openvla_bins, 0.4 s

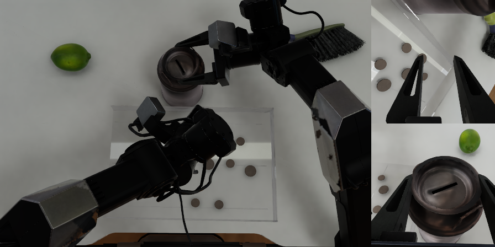R -4 -117 775, -96 16 24, -10 -97 24, 70. L 24 -9 788, 21 -42 88, 56 -69 -46, 35. Camera 876, -1 -25 -97

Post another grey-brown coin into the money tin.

128 128 128 128 128 128 155 145 134 147 139 85 166 94
